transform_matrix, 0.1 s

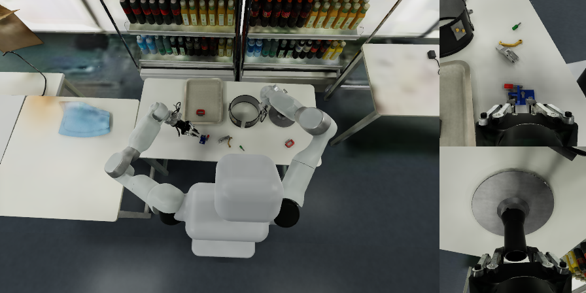R 638 -367 108, 24 -56 -80, 92 39 0, 40. L 456 185 51, -14 -62 -77, -98 22 0, 20. Camera -42 17 1303, 32 2 -95, 3 -100 -1
right matrix: -0.305 0.922 0.238 0.638 0.734 0.387 -0.558 -0.367 -0.606 0.004 -0.795 0.108; gripper: 0.040
left matrix: -0.168 -0.976 -0.136 0.456 -0.752 0.216 -0.623 0.185 0.638 -0.002 -0.770 0.051; gripper: 0.020

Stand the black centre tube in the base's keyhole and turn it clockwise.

right matrix: -0.220 0.960 0.172 0.638 0.769 0.279 -0.575 -0.365 -0.600 0.007 -0.800 0.102; gripper: 0.000
left matrix: -0.168 -0.976 -0.136 0.456 -0.752 0.216 -0.622 0.185 0.637 -0.002 -0.771 0.051; gripper: 0.019
